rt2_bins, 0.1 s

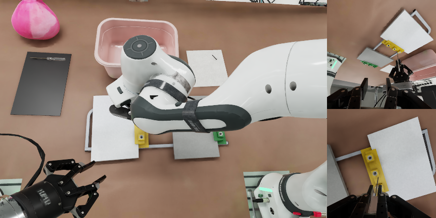R 291 -6 137, -2 0 -100, 29 96 -1, 10. L 65 97 318, 46 -58 -67, 78 62 0, 38. Camera 10 -9 859, 37 -11 -92, -4 -99 10

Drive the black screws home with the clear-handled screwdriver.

0 126 128 128 128 127 161 255 128 128 128 128 128 128 139
